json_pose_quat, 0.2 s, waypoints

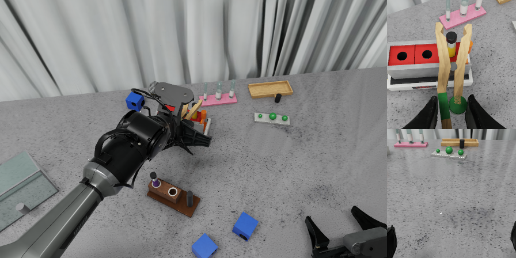R 179 -283 55, 97 6 -25, 7 -100 3, 100. L 402 26 152, 65 -32 -69, -45 -90 -1, 25. Camera 8 50 657, 60 -8 -80, -14 -99 0
{"right": {"position": [0.179, -0.283, 0.055], "rotation": [0.009, -0.789, -0.036, -0.614], "gripper": 0.100}, "left": {"position": [0.402, 0.026, 0.152], "rotation": [0.088, 0.893, -0.211, 0.387], "gripper": 0.025}}

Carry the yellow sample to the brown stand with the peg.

{"left": {"position": [0.400, 0.027, 0.166], "rotation": [0.091, 0.889, -0.210, 0.396], "gripper": 0.015}}
